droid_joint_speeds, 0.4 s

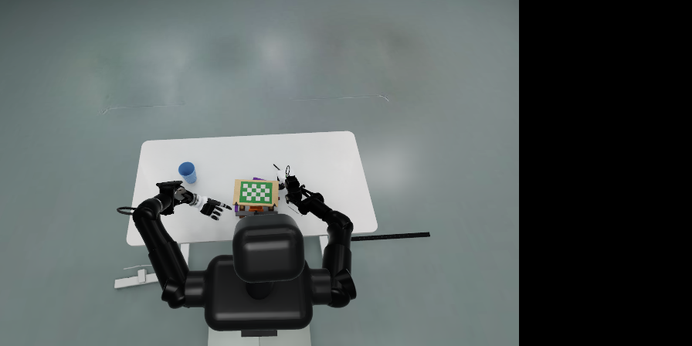R joints 62 -11 10 53 -87 12 -29, 526 -103 16, 1 51 -86, 100 -4 -1, 36, tips -45 118 186, -47 175 203, -49 123 148, -68 130 138, -88 137 128. L joints -88 29 48 -66 -47 -38 28, 360 127 123, -3 -100 0, 24 0 -97, 35, tips 36 110 189, 39 180 200, 43 125 148, 65 130 140, 85 134 133. Camera -90 -7 1309, 47 0 -88, -1 -100 0

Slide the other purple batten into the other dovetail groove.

[0.00, 0.07, -0.01, -0.09, -0.01, 0.00, 0.00, 1.00, 0.000, 0.015, -0.006, -0.004, -0.025, -0.002, 0.000, 0.000, 0.000, 0.000, 0.000, 0.000, 0.000, 0.000, 0.000, 0.00, 0.00, 0.00, 0.00, 0.00, 0.00, 0.00, 0.57, 0.000, 0.000, 0.000, 0.000, 0.000, 0.000, 0.000, 0.000, 0.000, 0.000, 0.000, 0.000, 0.000, 0.000, 0.000]
